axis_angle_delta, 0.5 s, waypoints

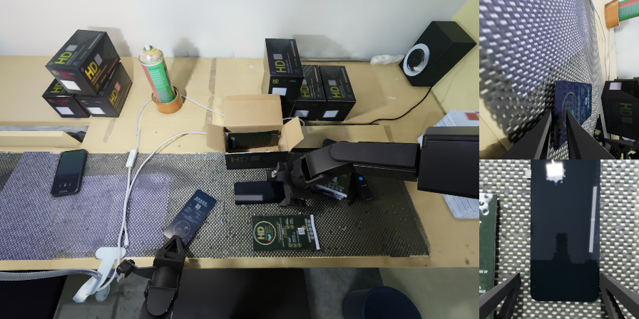R 441 -113 17, -3 41 -91, 100 5 -1, 84. L 305 185 20, 86 2 -51, 49 -29 82, 16. Base. Camera 218 26 625, 48 -3 -88, -3 -100 2

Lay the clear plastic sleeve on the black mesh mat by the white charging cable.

right position: -0.6 -0.7 2.7; rotation: -0.90 0.32 -0.31 0.8; gripper: 8.6
left position: -0.4 0.1 0.7; rotation: 0.58 -0.53 -0.62 0.2; gripper: 2.0
base: 0.0 0.0 0.0
